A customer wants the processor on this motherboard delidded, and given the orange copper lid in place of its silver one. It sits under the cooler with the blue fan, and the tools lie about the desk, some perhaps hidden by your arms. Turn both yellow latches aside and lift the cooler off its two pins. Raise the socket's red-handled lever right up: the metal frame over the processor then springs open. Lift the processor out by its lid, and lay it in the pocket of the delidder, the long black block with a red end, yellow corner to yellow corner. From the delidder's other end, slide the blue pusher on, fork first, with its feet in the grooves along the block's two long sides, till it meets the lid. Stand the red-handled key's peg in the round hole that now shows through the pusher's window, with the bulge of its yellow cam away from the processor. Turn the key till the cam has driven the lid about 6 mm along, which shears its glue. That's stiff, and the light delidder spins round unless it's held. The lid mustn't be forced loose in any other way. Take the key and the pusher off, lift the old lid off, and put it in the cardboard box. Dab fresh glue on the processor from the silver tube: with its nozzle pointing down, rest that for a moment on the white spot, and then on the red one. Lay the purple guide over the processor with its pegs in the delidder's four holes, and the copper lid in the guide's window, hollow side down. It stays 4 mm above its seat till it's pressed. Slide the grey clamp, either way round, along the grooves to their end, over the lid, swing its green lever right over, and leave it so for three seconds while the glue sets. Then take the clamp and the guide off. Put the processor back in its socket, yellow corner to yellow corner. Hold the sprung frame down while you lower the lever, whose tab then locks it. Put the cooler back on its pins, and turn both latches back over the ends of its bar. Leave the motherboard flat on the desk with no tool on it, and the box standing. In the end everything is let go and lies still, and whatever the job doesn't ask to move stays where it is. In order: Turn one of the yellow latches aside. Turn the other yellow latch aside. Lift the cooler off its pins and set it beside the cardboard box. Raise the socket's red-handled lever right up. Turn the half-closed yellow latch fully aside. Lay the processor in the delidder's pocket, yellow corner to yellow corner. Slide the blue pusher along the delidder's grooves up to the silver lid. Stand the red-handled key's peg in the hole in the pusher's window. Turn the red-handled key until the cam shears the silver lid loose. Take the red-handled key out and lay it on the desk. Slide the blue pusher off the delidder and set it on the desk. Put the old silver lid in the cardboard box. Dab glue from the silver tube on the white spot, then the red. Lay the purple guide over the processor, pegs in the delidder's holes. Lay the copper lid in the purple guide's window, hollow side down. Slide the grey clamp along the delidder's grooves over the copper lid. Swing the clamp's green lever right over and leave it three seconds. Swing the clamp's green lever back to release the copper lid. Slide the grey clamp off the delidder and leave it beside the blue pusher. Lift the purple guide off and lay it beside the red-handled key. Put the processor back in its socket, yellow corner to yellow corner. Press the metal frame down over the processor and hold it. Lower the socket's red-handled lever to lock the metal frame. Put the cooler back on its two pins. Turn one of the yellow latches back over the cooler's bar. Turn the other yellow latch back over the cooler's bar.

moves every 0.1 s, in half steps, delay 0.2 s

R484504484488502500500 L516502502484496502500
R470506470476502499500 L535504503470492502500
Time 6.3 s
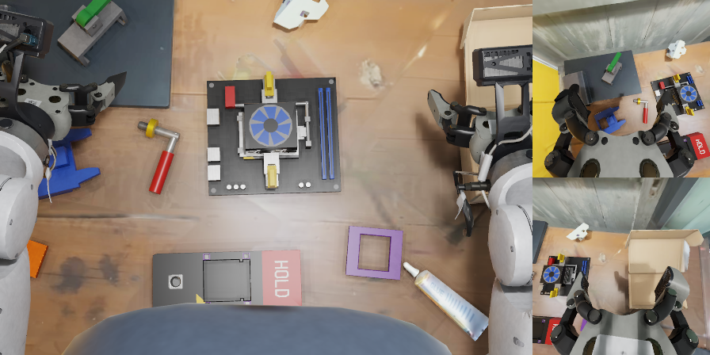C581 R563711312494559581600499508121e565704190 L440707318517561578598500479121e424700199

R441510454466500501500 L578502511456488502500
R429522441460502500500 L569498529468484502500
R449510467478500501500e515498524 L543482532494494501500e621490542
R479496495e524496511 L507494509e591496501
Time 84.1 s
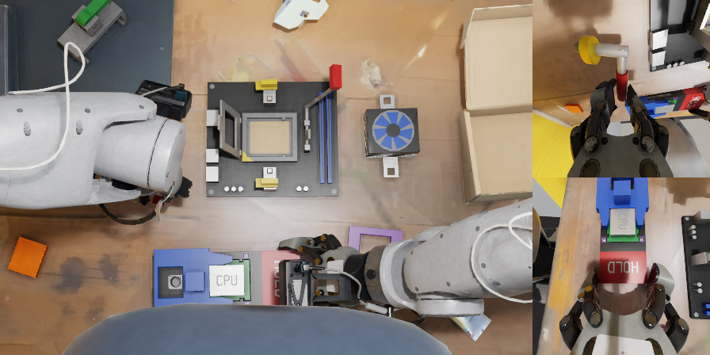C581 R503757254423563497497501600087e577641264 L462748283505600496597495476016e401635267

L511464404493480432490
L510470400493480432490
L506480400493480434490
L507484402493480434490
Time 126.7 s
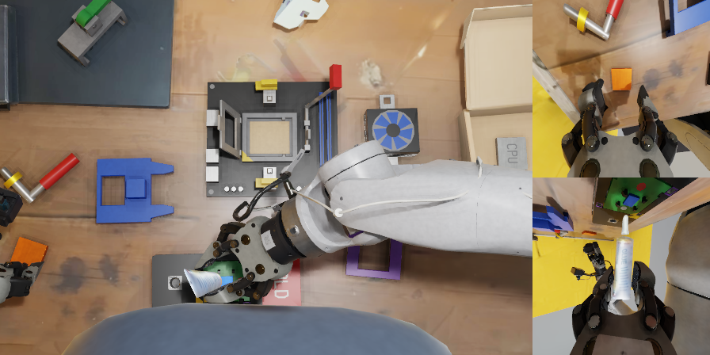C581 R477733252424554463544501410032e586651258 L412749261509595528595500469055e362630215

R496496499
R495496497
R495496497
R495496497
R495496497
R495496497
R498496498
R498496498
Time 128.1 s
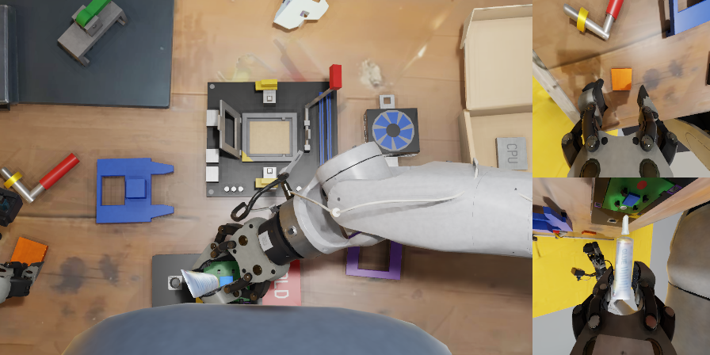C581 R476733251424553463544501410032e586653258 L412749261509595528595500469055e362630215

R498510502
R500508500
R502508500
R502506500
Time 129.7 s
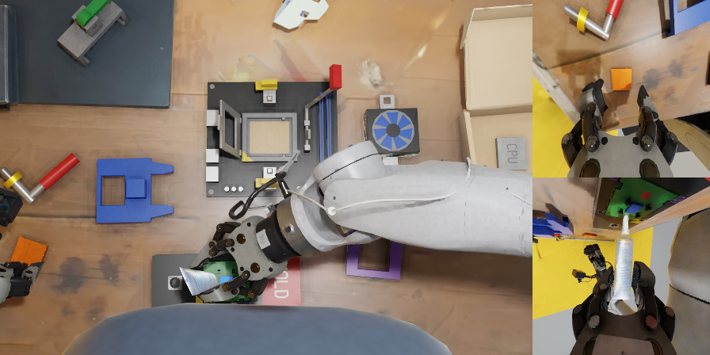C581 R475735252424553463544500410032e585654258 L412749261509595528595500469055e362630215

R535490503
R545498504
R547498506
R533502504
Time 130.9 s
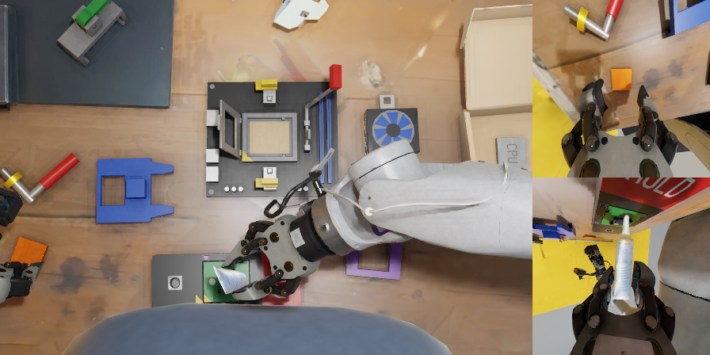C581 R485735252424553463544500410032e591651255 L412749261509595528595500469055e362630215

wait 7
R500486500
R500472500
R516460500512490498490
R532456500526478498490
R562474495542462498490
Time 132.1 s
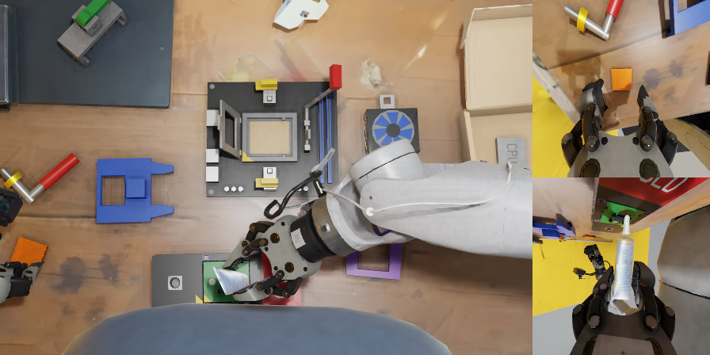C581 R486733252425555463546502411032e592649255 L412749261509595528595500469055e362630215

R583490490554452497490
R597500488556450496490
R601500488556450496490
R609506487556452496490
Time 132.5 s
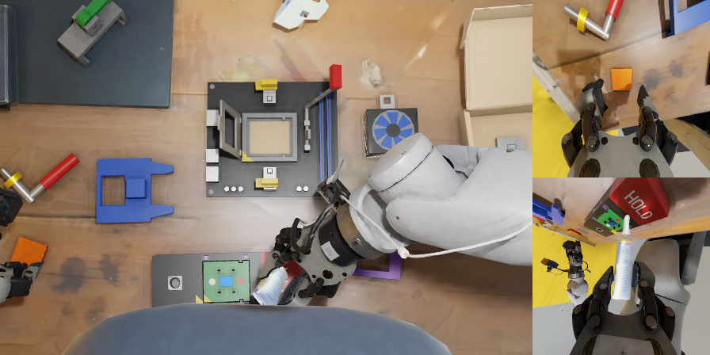C581 R501732250439570463570527434032e599639252 L412749261509595528595500469055e362630215

R609508485556452496490
R612514480556452494490
R612516480556450496490
R612522478554452497490
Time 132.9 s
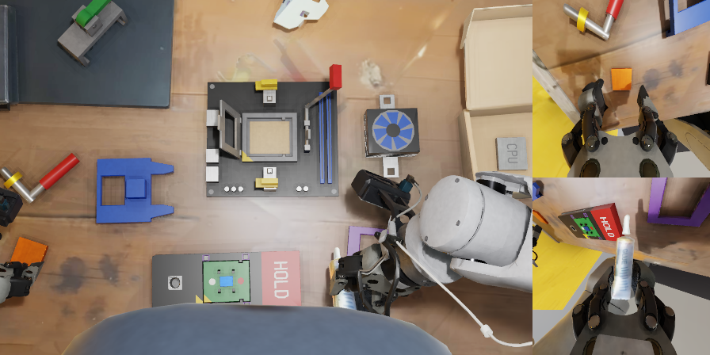C581 R525736248455586478589542482032e610630241 L412749261509595528595500469055e362630215

R610526479554454495490
R604530479554454497490
R600534482554454497490
R595540485554456497490e516484437
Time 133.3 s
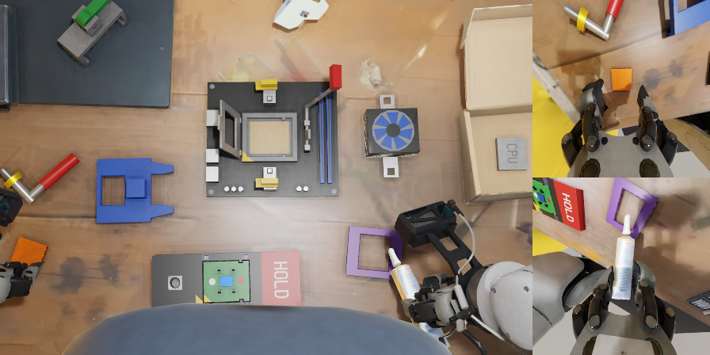C581 R549742246463593501587534536032e620624223 L412749261509595528595500469055e362630215

R593546485554456495490e505490475
R575550486542466494490
R556554482525476494490
R525544492512490498490
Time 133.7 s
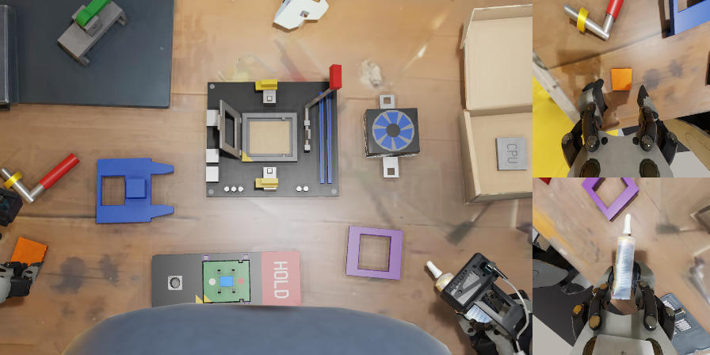C581 R568751244460588526567508573032e623623211 L412749261509595528595500469055e362630215

R508534499
R497516505
R497504505
R500500502500502500521
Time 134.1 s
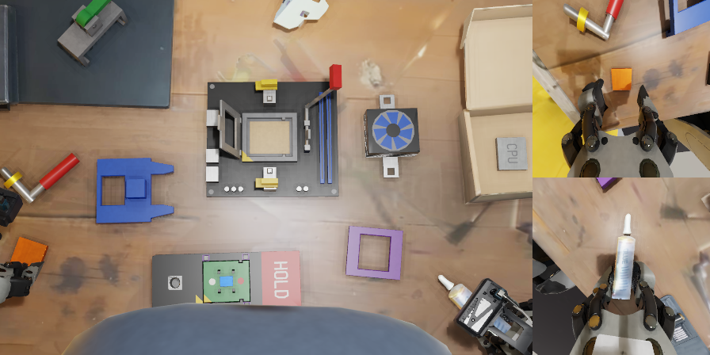C581 R573759242459586530561501579032e625630207 L412749261509595528595500469055e362630215

R500500500500502500521
R500500502500500500518
hold
R499498504
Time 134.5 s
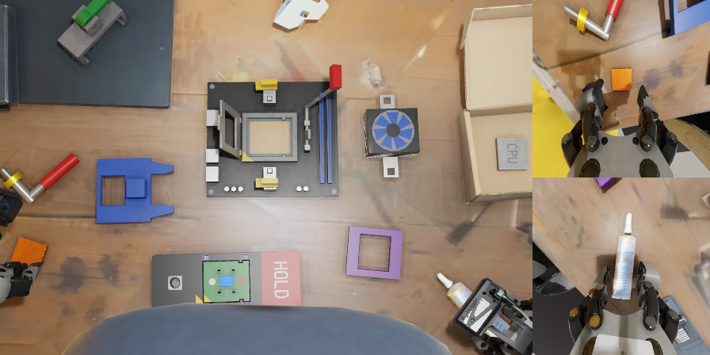C581 R573759242459586531561501579049e625631206 L412749261509595528595500469055e362630215

R499498504
R499498504
R499498504
R499498504
R499498504
R499498504
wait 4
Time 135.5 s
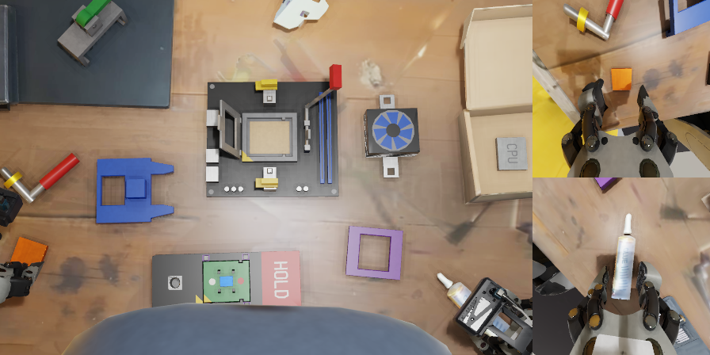C581 R573759243459586531561501579051e625630206 L412749261509595528595500469055e362630215

R504482497
R507464495
R494446501495514497500
R477432511493530495500
R436440531491546495500
R410456549487560494500
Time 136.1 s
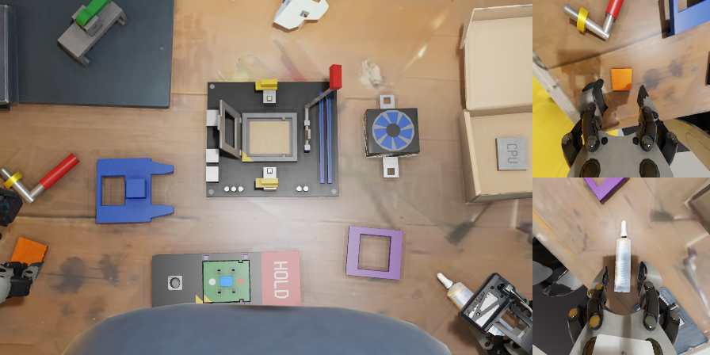C581 R572751243463587533569502572051e624624210 L412749261509595528595500469055e362630215

R381472561490566501540
R375488562492568503540e467608624
R369512577490588501528e404566786
R329524592486592500509e342520920
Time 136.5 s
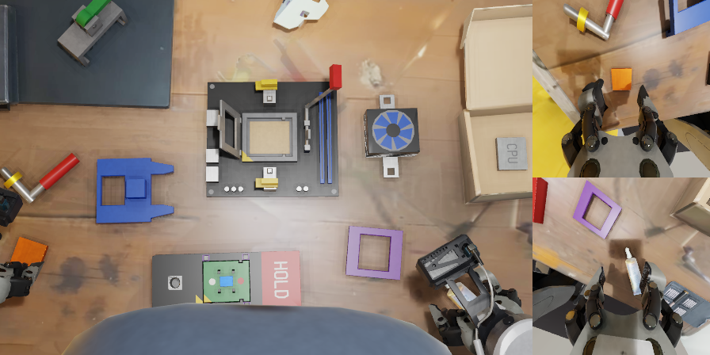C581 R561745249482592535590501544074e624639198 L412749261509595528595500469055e362630215

R314526588488578504500e327478958
R305520576490570514500e336412977
R339506549493548519500e383314979
R392498525496524517500e450224971
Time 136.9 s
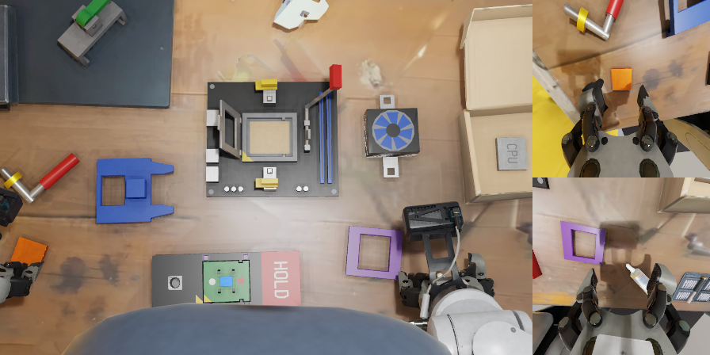C581 R553750258504594535600493506092e612673190 L412749261509595528595500469055e362630215

R457498510499506508500e518162960
R496502501e547140954
Re551136951
Re551136951
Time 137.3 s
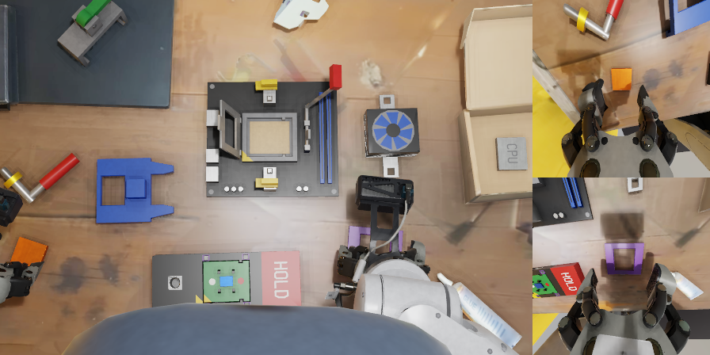C581 R536751263502595531600501491092e594693193 L412749261509595528595500469055e362630215

Re553136951
R502524502508500499500
R505548505516500500500
R503554494506498499500e465512438
R501544492e457516453
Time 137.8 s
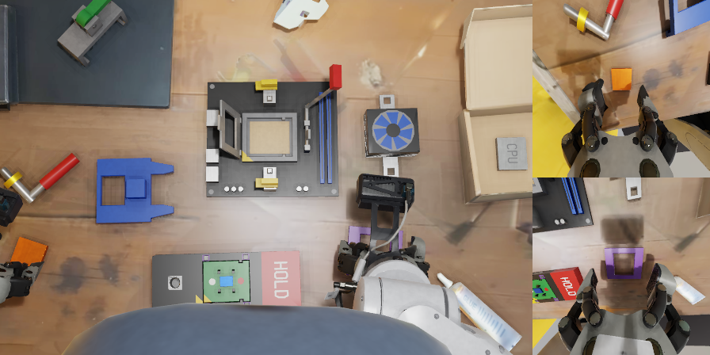C581 R537753265503593537600501490092e593693191 L412749261509595528595500469055e362630215

R497522496
R498508498
R500502500500500500492
R500500500502500500492
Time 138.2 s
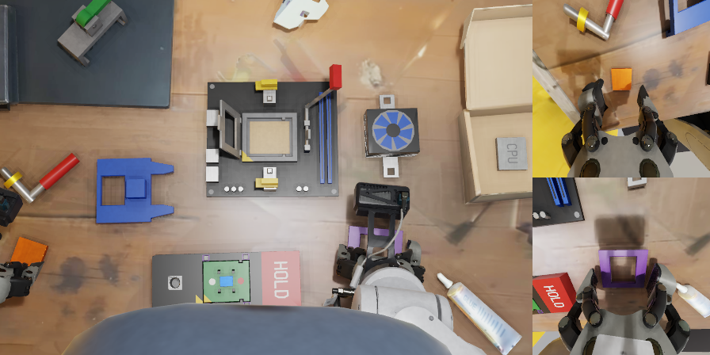C581 R537760264503593538600501491092e587695183 L412749261509595528595500469055e362630215

R500500500502500500484
R500500498500500500484
R500500500500500500484
R500500500500500500484
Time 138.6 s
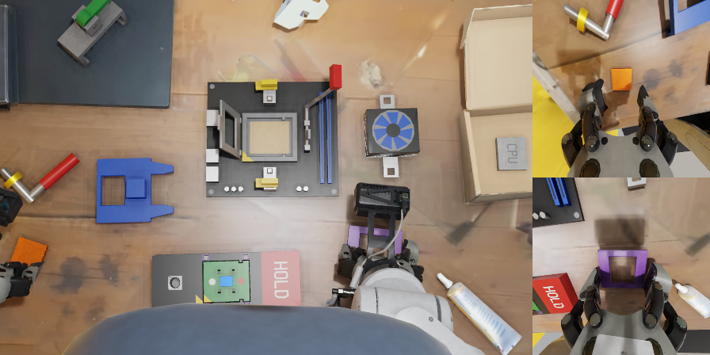C581 R537760264503592538600501491080e587695183 L412749261509595528595500469055e362630215

R500500500500500500492
R500500500500500500492
R500500500500500500492
hold
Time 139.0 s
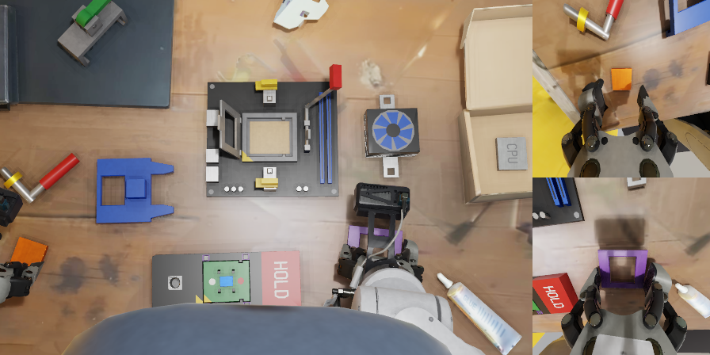C581 R537760264503592538600501491080e587695183 L412749261509595528595500469055e362630215

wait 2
R500492500
R500484500
R490468501500490500490e490502487
R480456499500478500490e490502489
R450464491501456504490
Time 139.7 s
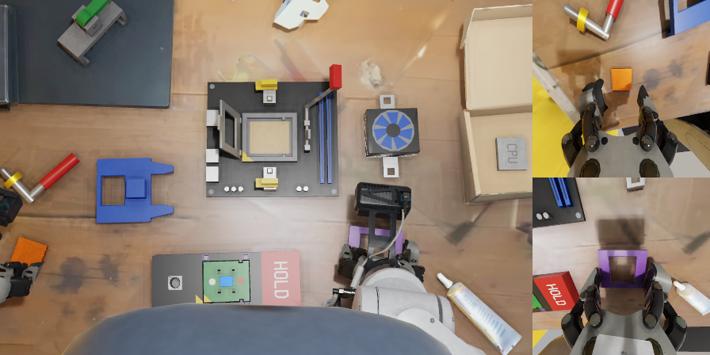C581 R537758264503592538600500492080e588695183 L412749261509595528595500469055e362630215

R432474487502436502490
R421482483502428500490
R415484484500426500490
R411486484500426500490
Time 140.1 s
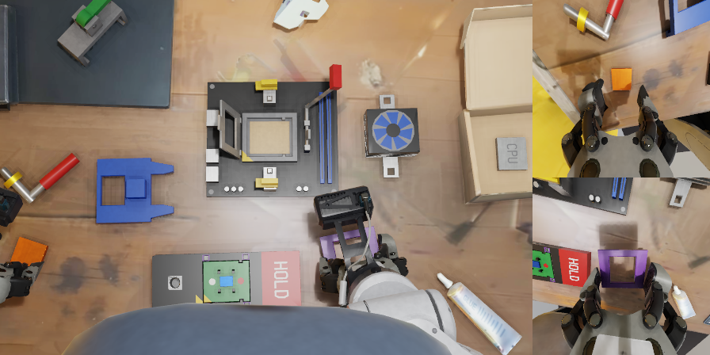C581 R526751262488592536596501528080e589695185 L412749261509595528595500469055e362630215

R411488486502428500490e498504575
R407488485502428500490e489506582
R409490486502426500490
R412492488502428502490
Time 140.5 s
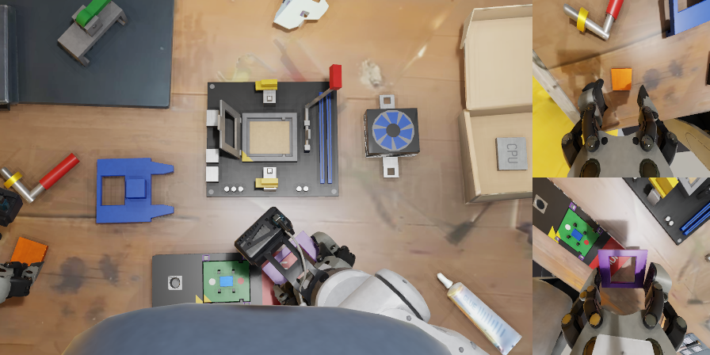C581 R507749258471592525567501574080e588696197 L412749261509595528595500469055e362630215

R415494488502428500490
R426498488502432500490e462496588
R432500491502438502490e463490584
R466520501502464500490
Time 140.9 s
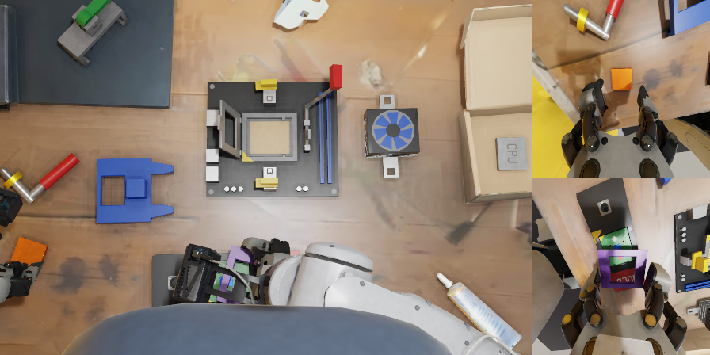C581 R490748254462592506519501598080e582697212 L412749261509595528595500469055e362630215

R486534504500490500490
R500526498
R499508494
R499502494
